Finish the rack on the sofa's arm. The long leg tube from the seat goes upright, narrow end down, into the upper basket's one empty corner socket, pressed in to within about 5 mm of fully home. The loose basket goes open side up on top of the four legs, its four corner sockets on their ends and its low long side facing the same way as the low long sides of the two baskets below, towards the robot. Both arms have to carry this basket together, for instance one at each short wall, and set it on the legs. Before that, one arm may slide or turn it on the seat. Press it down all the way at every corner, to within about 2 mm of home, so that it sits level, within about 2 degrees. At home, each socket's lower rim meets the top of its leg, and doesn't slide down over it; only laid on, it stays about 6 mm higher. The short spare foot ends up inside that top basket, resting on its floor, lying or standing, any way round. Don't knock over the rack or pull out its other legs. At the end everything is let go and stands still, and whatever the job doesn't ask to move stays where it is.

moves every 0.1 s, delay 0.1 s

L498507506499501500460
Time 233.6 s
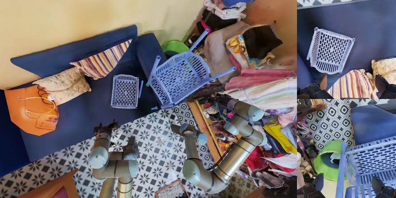C579 R651692290488587549403501475087 L451696236487588545404499473088

L496513513498501499460
L493526525496503498460
L491533533495503497474
L488545542494505497488
L486549547493505496500
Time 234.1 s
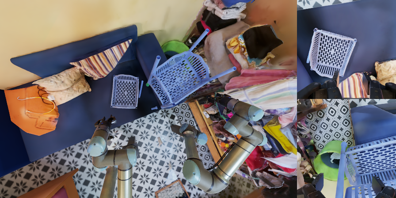C579 R651692290488587549403501475087 L448708248491591540403501477046

L485553550493506496500
L486551551492505496500
L486551551493505496500
L486551551493505496500
L485552550493505496500
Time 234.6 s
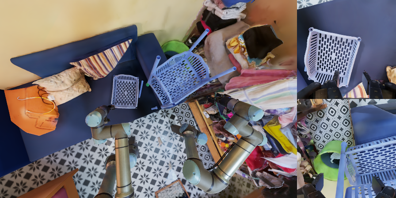C579 R651692290488587549403501475087 L441732270501595530401505485046

L485551550493506497500
L485551551492506496500
L485551551493506496500
L486552550492505496500
L486553549493505496500
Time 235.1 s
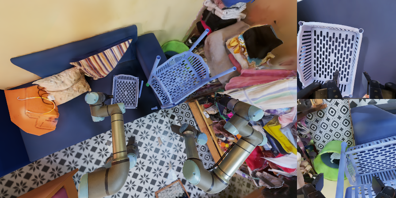C579 R651692290488587549403501475087 L434755293509598518401510494046

L487555546493505496500
L487558543493505496500
L489563535493505496500
L490566531493505496500
L493562521494504497500
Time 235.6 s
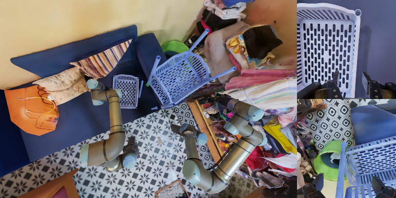C579 R651692290488587549403501475087 L429782312516599506401516500046

L494555516495503497500
L496543508497502498500
L497535506498502498500
L499523503
L499516502
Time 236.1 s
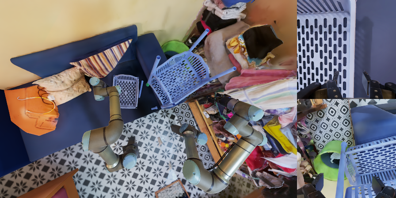C579 R651692290488587549403501475087 L427801316519598500402519503046

L499507501
L499504500
hold
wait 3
L502516501
L504531501
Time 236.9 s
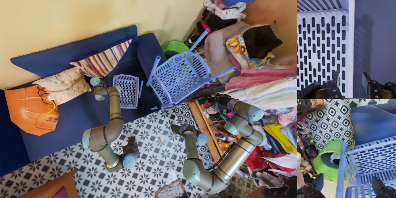C579 R651692290488587549403501475087 L427804316519598500402519503046

L506543502
L507543502
L505527501
L503512500
hold
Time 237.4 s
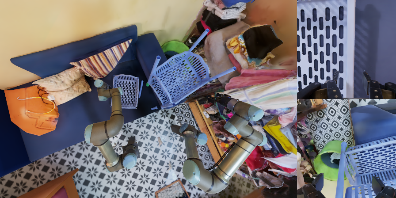C579 R651692290488587549403501475087 L429819317519598500402519503046

hold
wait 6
L500498501500500500470
L500498501500500500470
L500499500500500500471
L500500499500500500485
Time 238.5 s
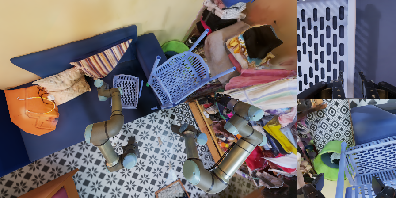C579 R651692290488587549403501475087 L429819317520598500402520503016

L498501497500498500500
L497500494500495500500
L494500489500490500500
L492500485500487500500
L489501477500482500500
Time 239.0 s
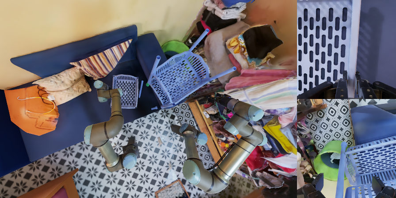C579 R651692290488587549403501475087 L428819314519598502402519493015

L487500472500479500500
L485500463499476500500
L484500459499476500500
L485500456500476500500
L487501457500477500500
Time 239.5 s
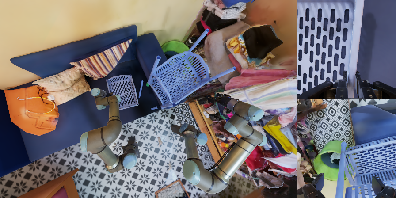C579 R651692290488587549403501475087 L422819298517598508411519459016

L489501458500477500500
L491501459500477500500
L493500459500476500500
L495500461500476500500
L496500463500476500500
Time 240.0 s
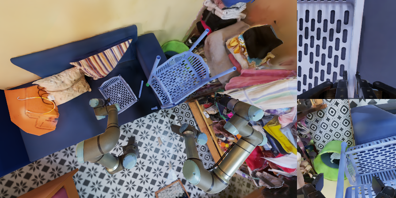C579 R651692290488587549403501475087 L418819279513598514432520430016

L498500464500477500500
L499501466500477500500
L501500467500477500500
L502500470500477500500
L503500470500477500500
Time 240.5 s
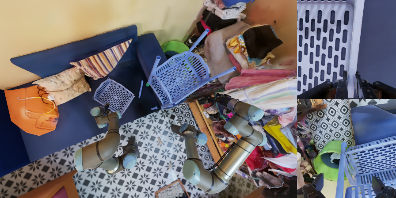C579 R651692290488587549403501475087 L418819264507598518461520410016

L504501476500479500500
L504500480500481500500
L504500486500486500500
L503500488500489500500
L502501493500493500500
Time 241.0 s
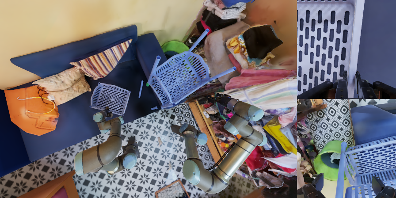C579 R651692290488587549403501475087 L420819255502598520487520403016

L501500495500495500500
hold
hold
hold
hold
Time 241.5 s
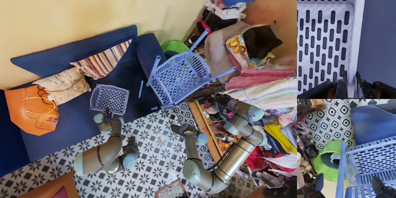C579 R651692290488587549403501475087 L420819254501598520491520402016

L500500500500500500524
L500500500500500500524
L500500500500500500524
L500499500499500500512
L500491499499503500500
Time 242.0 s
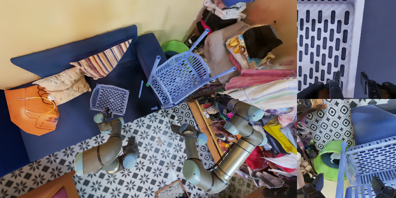C579 R651692290488587549403501475087 L420819254501598520491520402040

L500482499500507501500
L500464499500514501500
L500453498500519502500
L505442498500525502500
L510441498501528503500
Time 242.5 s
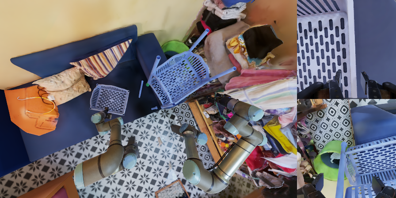C579 R651692290488587549403501475087 L421803253503598518469519407040

L526453500502530503500
L538467502502531503500
L554487503502531502500
L560495505503531502500
L566502505503530502500
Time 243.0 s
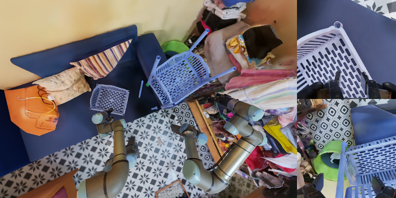C579 R651692290488587549403501475087 L439789255508598519429519433040

L566501506504530503500
L566502505504530503500
L566502505504531502500
L565502506503531502500
L566502506503531502500
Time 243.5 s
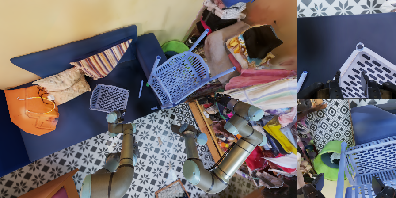C579 R651692290488587549403501475087 L469790258514597519405519475040

L566502505503530502500
L566502505504530502500
L565502505504530502500
L566503505504531503500
L565503505503531503500
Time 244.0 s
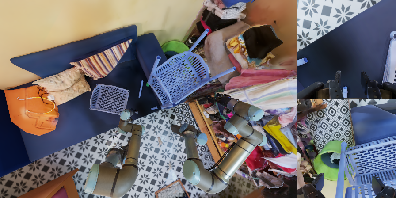C579 R651692290488587549403501475087 L499790261519597517404515523040

L566502506503530503500
L565503505503530502500
L566503505503530502500
L565504505503531502500
L565504505503531503500
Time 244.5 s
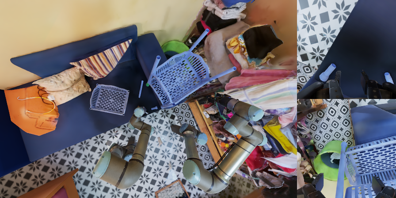C579 R651692290488587549403501475087 L529791264522597512426509566040

L557517504504531502500
L549528504504530502500
L534541504504526501500
L524543503504523501500
L512541502503517500500
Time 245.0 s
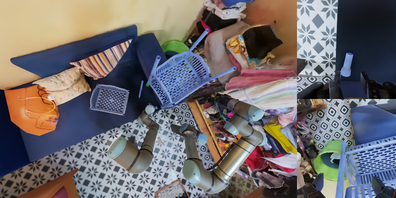C579 R651692290488587549403501475087 L549804266524597508461502592040

L508534501502513500500
L504523501501508500500
L502516500501506500500
L501508500
L501504500
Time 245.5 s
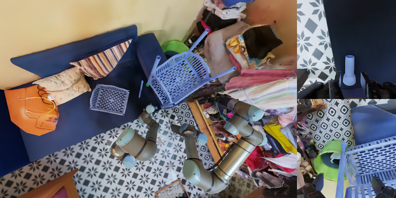C579 R651692290488587549403501475087 L552814266525597507475500597040

hold
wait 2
L502512500
L504523501500499500500
L506532501
L506531502
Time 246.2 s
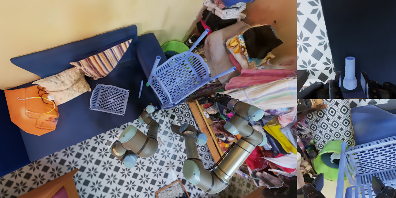C579 R651692290488587549403501475087 L553821266525597507474500597040

L507531502
L507530502
L505520501
L502509501
hold
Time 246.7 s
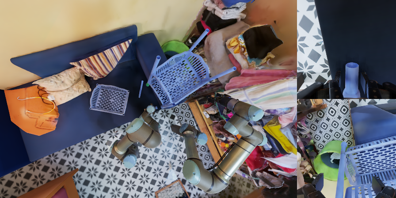C579 R651692290488587549403501475087 L555831267525597507474500597040

hold
L499500500500499500460
L499500500500499500460
L500500500500499500461
L500500500500500500475
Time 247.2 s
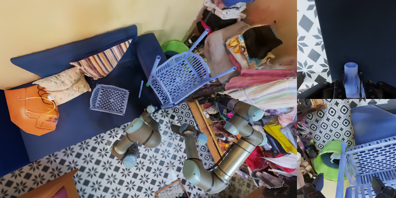C579 R651692290488587549403501475087 L555831267525597507473500596024

L500500500500500500476
L500500500500500500476
L498492499
L496484499
L490471496
L487464494
L484461491
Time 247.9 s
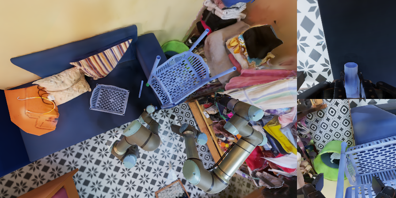C579 R651692290488587549403501475087 L552823266525597507473500596024

L484464491
L489478494
L496490497
hold
hold
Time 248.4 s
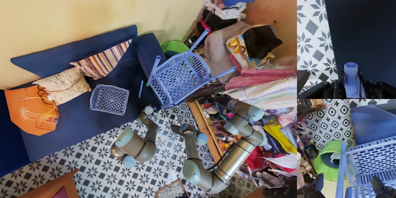C579 R651692290488587549403501475087 L549814263525597507473500596024

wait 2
L492494501
L485489502
L471479504
L463473505
L451464507
L446460508
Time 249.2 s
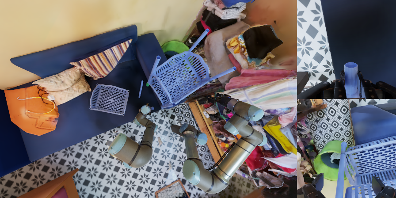C579 R651692290488587549403501475087 L536804265525597507473500596024

L441460508
L439463509
L435472510
L433479511
L430489510
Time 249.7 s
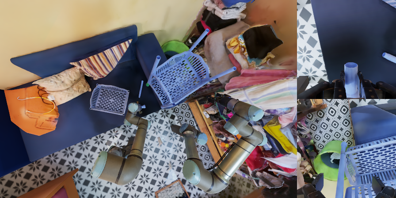C579 R651692290488587549403501475087 L507790268525597507473500596024

L430494510
L429498510
L429500510
L428500510
L429500510
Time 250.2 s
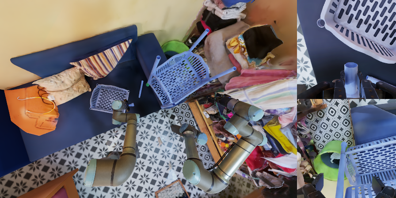C579 R651692290488587549403501475087 L475788273525597507473500596024

L429504510
L430509509
L436525509
L442537508
L455554506
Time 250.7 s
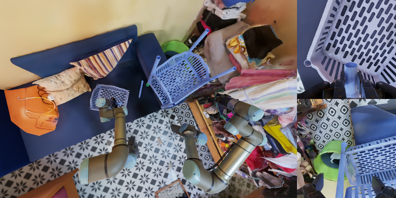C579 R651692290488587549403501475087 L445795276525597507473500596024

L463560505
L477560503
L482553503
L491543501
L494537501
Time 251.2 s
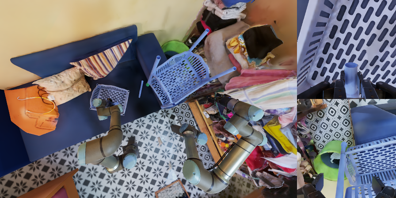C579 R651692290488587549403501475087 L433820278525596507473500596024

L498527500
L499522500
L499514501
L499511501
L499505501
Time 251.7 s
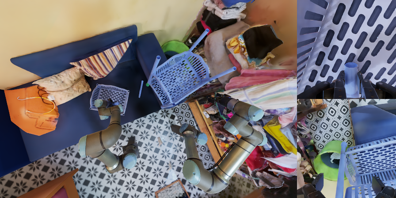C579 R651692290488587549403501475087 L433829278525596507473500596024

L500503500
hold
hold
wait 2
L500500500500500500516
L499500500500500500516
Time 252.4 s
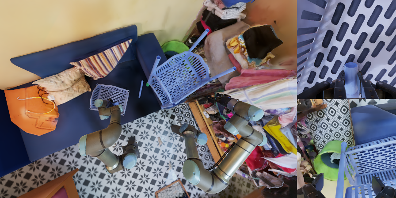C579 R651692290488587549403501475087 L433830278525596507473500596024

L499499500500500500516
L499499500500500500511
L500491500499499500500
L499483500500498500500
L498465500500496501500
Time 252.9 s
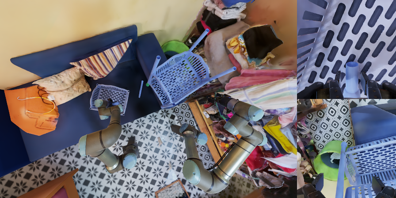C579 R651692290488587549403501475087 L433827278525597507472501596039

L498455500500495501500
L497440500499493501500
L498435500499492501500
L506432505499489501500
L515434509499487501500
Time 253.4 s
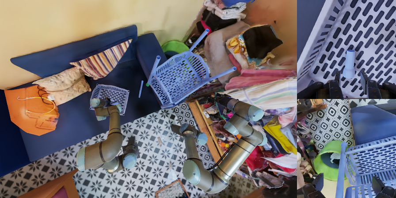C579 R651692290488587549403501475087 L432802277523597508461501592039

L535452518499484501500
L549469524499482502500
L561490528499481502500
L561496529499481501500
L562501529499482501500
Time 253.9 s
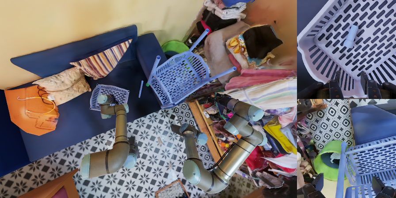C579 R651692290488587549403501475087 L456790290518598512435502576039

L562502529499482501500
L563503530499482501500
L562503530499481501500
L562502530499481501500
L562502529499481502500
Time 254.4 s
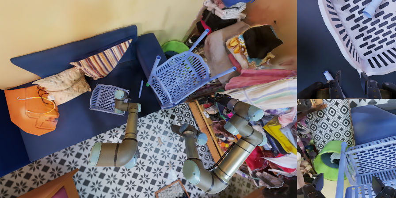C579 R651692290488587549403501475087 L481791302512598515418502557039

L562504529500482501500
L562506530499482501500
L555520528500481501500
L550532526499481501500
L532544518500485501500
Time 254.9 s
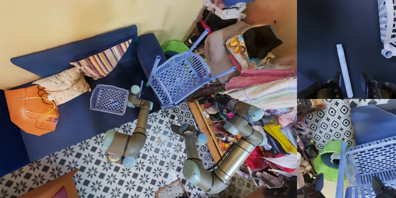C579 R651692290488587549403501475087 L507797315506598517405500530039

L519545513500489500500
L506540506500493501500
L504532505500494500500
L501520503500497500500
L500514502
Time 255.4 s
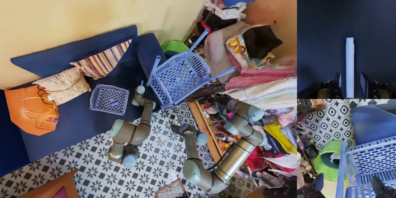C579 R651692290488587549403501475087 L512814319503599517402500518039

L500506501
L500502501
hold
hold
L500511502
L500523504
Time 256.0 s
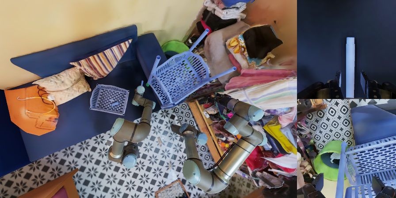C579 R651692290488587549403501475087 L512816319503598517402500518039

L501532506500499500500
L501532506
L501532506
L501532505
L500520503
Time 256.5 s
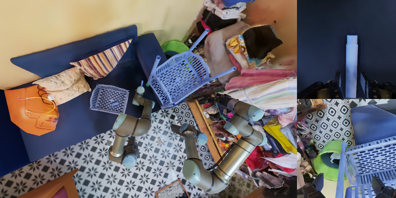C579 R651692290488587549403501475087 L513831322503598517401500517039

L500509501
hold
hold
L500500500500500500460
L500499500500500500460
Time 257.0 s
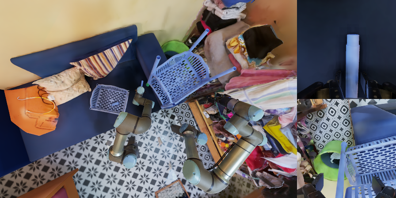C579 R651692290488587549403501475087 L513833322503599517401500517039

L500500500500500500461
L500500500500500500476
L500500500500500500478
L500499500500500500478
L499491499500500500478
L499483498
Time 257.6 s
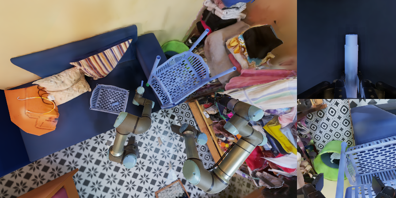C579 R651692290488587549403501475087 L513832322503599517401500517022

L497470493
L495464490
L492461487
L491464487
L494478491
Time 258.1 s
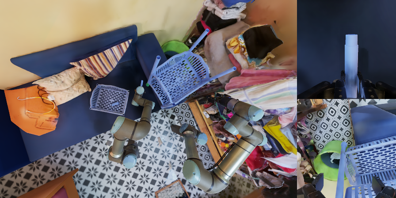C579 R651692290488587549403501475087 L510818318503599517401500517022

L498490496
hold
hold
R500500500500500500465 L500493494503500500490
R500500500500500500465 L499486489505500499490
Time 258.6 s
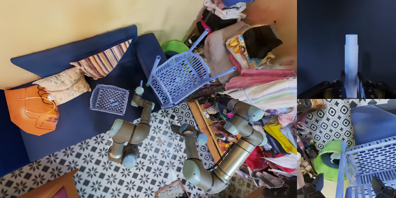C579 R651692290488587549403501475087 L510815316503598517401500517022

R500500500500500500466 L499472478509501498490
R500500500500500500483 L498464472511501497490
L498453462515501496490
L497448459516501496490
L498444456517501495490
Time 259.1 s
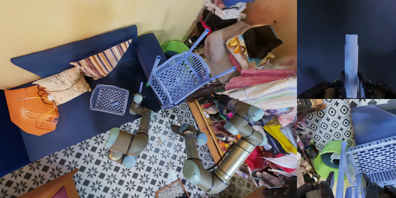C579 R651692290488587549403501475052 L509798302508593536402501518022

L498444456517502495490
L500444457518501495490
L501443458518501496490
R498498500501499501500 L506441461518501496490
R495497499502497501500 L508439463517502495490
